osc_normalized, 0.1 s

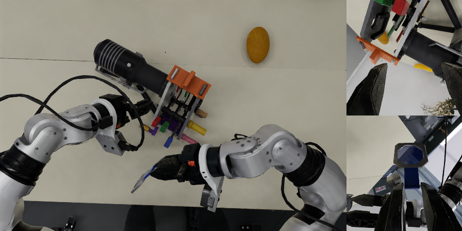R 188 42 270, -9 85 -51, -70 31 64, 16. L 333 95 211, 48 -51 -71, 25 86 -45, 59. Camera 144 13 840, 25 1 -97, 3 -100 0

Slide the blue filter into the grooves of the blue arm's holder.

[0.017, -0.017, -0.039, -0.083, -0.077, 0.001, 1.00, 0.000, 0.000, 0.000, 0.000, 0.000, 0.000, -0.46]
